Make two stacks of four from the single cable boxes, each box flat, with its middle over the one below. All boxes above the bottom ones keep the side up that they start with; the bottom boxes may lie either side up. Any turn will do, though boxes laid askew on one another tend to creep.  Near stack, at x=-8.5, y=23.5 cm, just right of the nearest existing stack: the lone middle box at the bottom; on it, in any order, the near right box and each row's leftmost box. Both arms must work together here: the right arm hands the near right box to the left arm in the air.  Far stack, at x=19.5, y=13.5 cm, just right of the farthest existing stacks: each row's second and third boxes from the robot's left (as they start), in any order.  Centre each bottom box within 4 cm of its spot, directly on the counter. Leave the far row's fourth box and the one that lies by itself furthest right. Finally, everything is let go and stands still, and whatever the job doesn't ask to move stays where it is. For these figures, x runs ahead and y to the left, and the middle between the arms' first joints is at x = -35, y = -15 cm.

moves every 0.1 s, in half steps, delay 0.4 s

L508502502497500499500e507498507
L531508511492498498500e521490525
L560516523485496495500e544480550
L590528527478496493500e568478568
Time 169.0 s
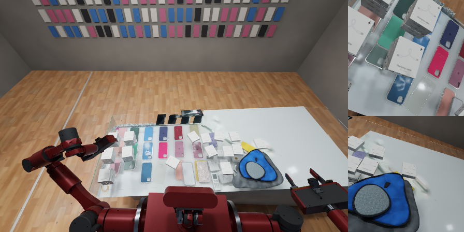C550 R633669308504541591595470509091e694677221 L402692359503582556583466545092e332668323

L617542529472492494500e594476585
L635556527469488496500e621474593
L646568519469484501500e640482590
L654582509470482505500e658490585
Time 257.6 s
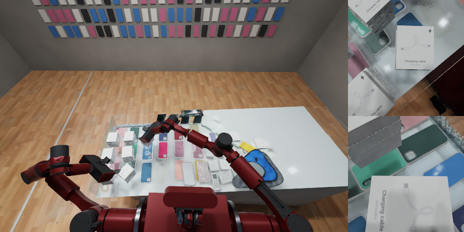C550 R440729401440572535551500586092e555674341 L411704332531586540580500440091e324682315

hold
R507502503e508502505
R528508513499496498500e523504514
R556514528498492494500e542506525
R583520536496490491500e561510534
R611526542493488490500e581516540
R631530543492484491500e601518544
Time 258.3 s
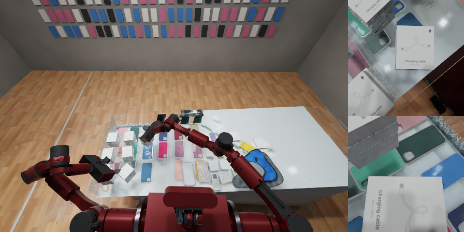C550 R441728403440572535550500587092e557674343 L411704332531586540580500440091e324682315

R646530541492482491500e613522541
R661528534493478493500e626524535
R670526523494474494500e637526527
R681526513495474496500e645528517
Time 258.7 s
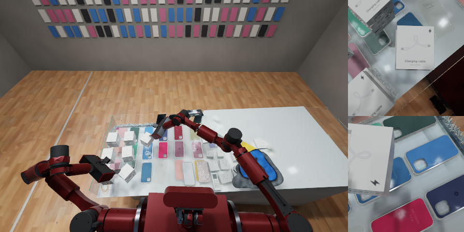C550 R461733410443577527541499591092e571676350 L411704332531586540580500440091e324682315

R679522500496474501500e646530505
R676516492497474502500e643528492
R667510482499472506500e635526483
R656506475500474507500e627522475
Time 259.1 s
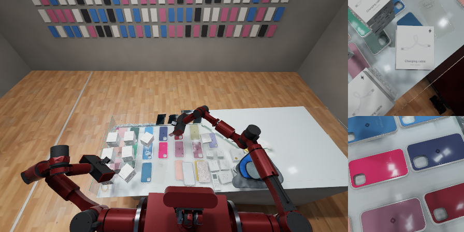C550 R496739416443581512523501597092e598681356 L411704332531586540580500440091e324682315

R640504469502478506500e612520470
R617502467502480506500e593516468
R597500470502484506500e576512470
R570498476502488506500e556508476
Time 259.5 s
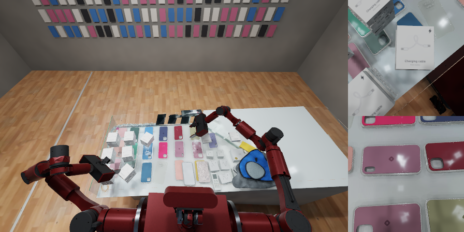C550 R527742413441580500503502600092e624687356 L411704332531586540580500440091e324682315

R542500487501494502500e533504485
R516500495e513502494
hold
hold
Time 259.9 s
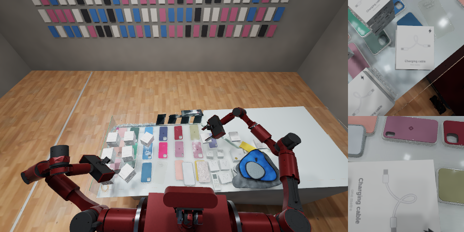C550 R554743406437577491486500599092e644690349 L411704332531586540580500440091e324682315

hold
hold
R497512499
R494520499
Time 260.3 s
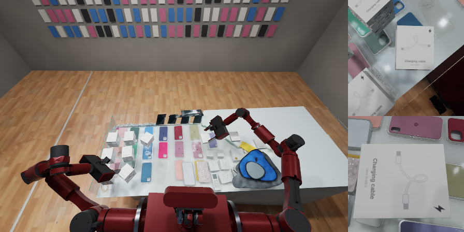C550 R558742404437577490484500599092e648691348 L411704332531586540580500440091e324682315

R494516499
R497512499
R500514500
R500518500
R500516500
R500510500
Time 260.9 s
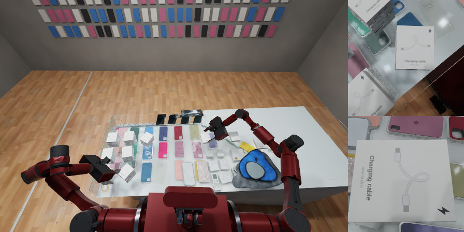C550 R557745404437577490484500599092e648692347 L411704332531586540580500440091e324682315

R500510500
R500510500
R499506498501498502469
R500500500501498502469
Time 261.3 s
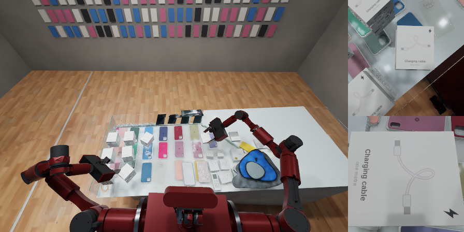C550 R557748404437577490484500599092e648694347 L411704332531586540580500440091e324682315

R500500500500500500484
R498500501500500500484
R498500501500500500484
R500488500
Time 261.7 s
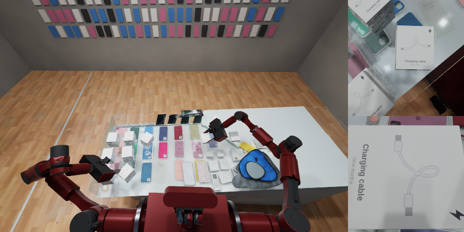C550 R557750404436577489483500599078e648695347 L411704332531586540580500440091e324682315

R500476500
R500474500
R500472500
R500482500
R500494500
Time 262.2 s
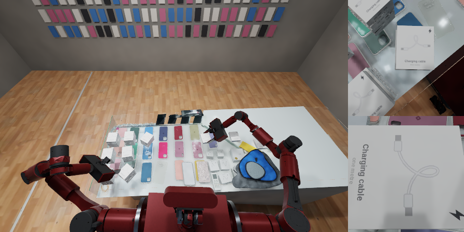C550 R557749404437577489483500599078e648694347 L411704332531586540580500440091e324682315

hold
hold
hold
R492500503e495498503
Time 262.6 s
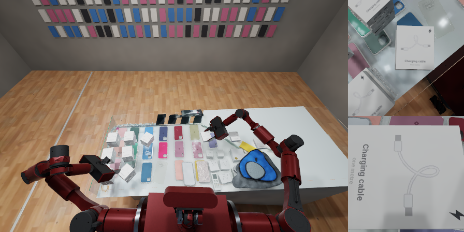C550 R557744404437577490484500599078e648692348 L411704332531586540580500440091e324682315

R473498510499506498490e478496510
R445496519497512495490e457492518
R419494526497514492490e434486527
R395490530497518492490e415480531
R374486530497522492490e400476530
R359482525500524493490e386474527
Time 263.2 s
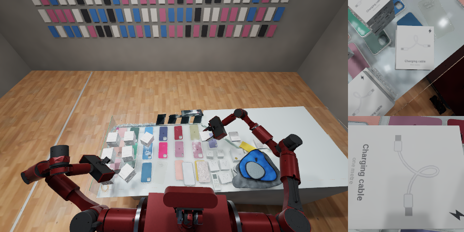C550 R553744405437577491487501599078e644691349 L411704332531586540580500440091e324682315

R346478520501526494490e376470519
R337474511501526494490e366466511
R330470499502526496486e357464500
R327470484504526499486e361464488
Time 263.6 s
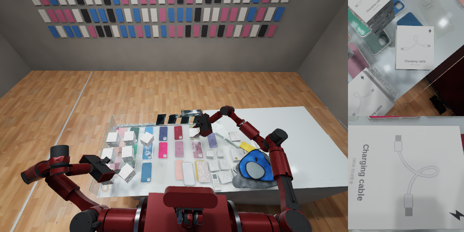C550 R530741412441581499503504600078e625687355 L411704332531586540580500440091e324682315

R330468475506524501486e364466479
R339466469507524503490e369468468
R354468459506522506490e382472462
R368472455506518506490e396476458
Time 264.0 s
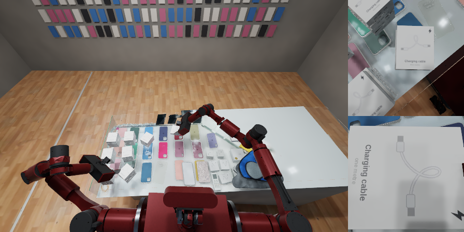C550 R495736414444582512525504597076e597680356 L411704332531586540580500440091e324682315

R388476456506514506490e411482458
R409480459506510506490e428486463
R434484469503508505490e450490471
R464490481e472494483
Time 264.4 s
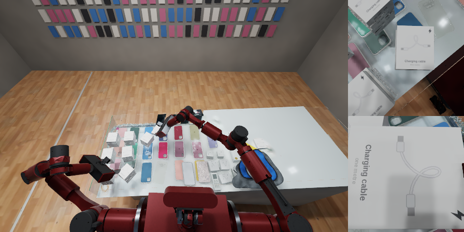C550 R466730408445580524542502591076e574674351 L411704332531586540580500440091e324682315

R486496493e491498494
hold
hold
hold
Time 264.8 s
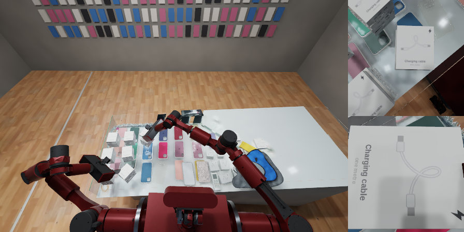C550 R446725400445577531550501587076e558671343 L411704332531586540580500440091e324682315

hold
R500512500
R500524500503500501490
R500528500
R501528502
R501526502
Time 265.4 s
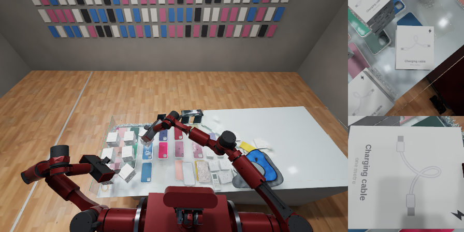C550 R445725399445577532550500586076e556671342 L411704332531586540580500440091e324682315

R503524501
R500518500
R500516500
R500514500
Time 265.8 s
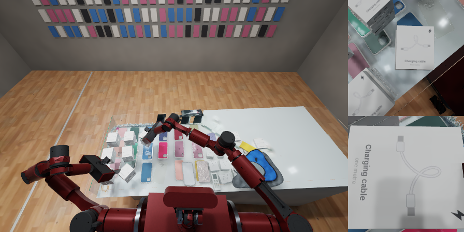C550 R445730400444576533550499587076e557673343 L411704332531586540580500440091e324682315

R501512502
R500508500
R500504500500502500517
R500502500500502500517
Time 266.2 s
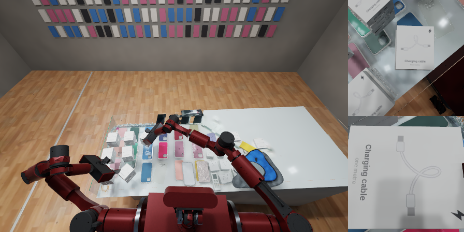C550 R445734400444576533550499586076e558676344 L411704332531586540580500440091e324682315

R500500500500500500508
hold
hold
hold
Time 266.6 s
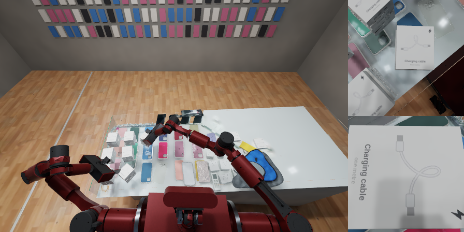C550 R445736400445576533551500586088e558677344 L411704332531586540580500440091e324682315

R500488500
R500476500
R500472500
R500472500
R500476500
R500488500
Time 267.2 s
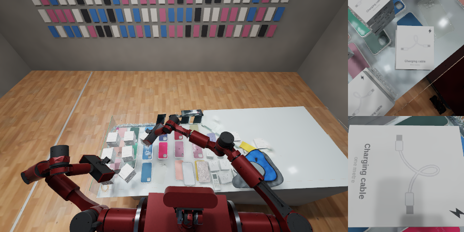C550 R445735400445576533551499586092e558676344 L411704332531586540580500440091e324682315

hold
hold
hold
R506492494e510496505
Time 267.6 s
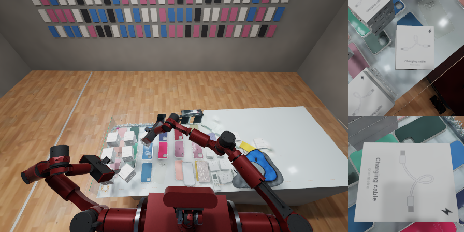C550 R445730400445576533551499586092e558673343 L411704332531586540580500440091e324682315

R521470481497498499500e531488515
R541444471494498499500e557478525
R557422467e574470528
R567408468503500501500e582466527
R564416477506502501500e574470521
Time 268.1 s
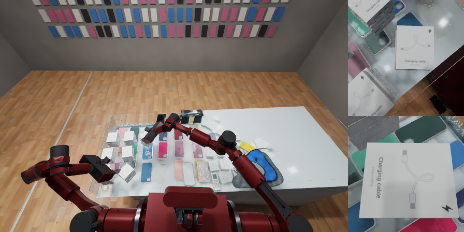C550 R445729399444576533551500586092e558673343 L411704332531586540580500440091e324682315

R541444485e545480511
R518480498e517492503
R504496499
hold
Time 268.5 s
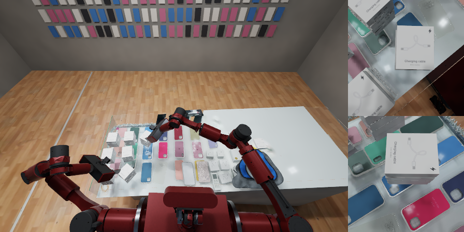C550 R458712391444577531550501586092e573667349 L411704332531586540580500440091e324682315

hold
hold
hold
hold
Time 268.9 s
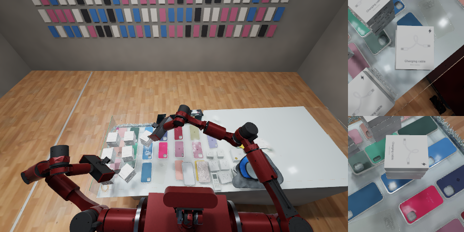C550 R461706390444576533551500586092e578664350 L411704332531586540580500440091e324682315

hold
hold
hold
hold
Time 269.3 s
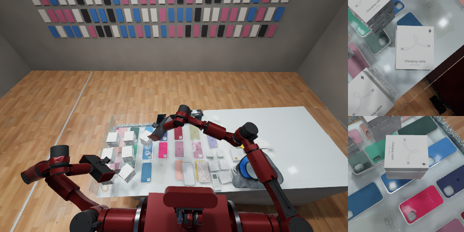C550 R461706390444576533551500586092e578664350 L411704332531586540580500440091e324682315

hold
hold
hold
hold
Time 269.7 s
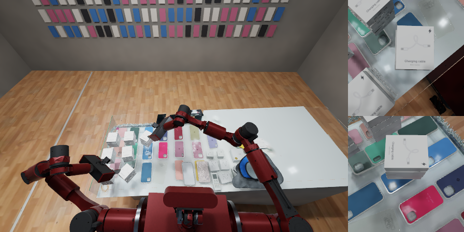C550 R461706390444576533551500586092e578664350 L411704332531586540580500440091e324682315

done
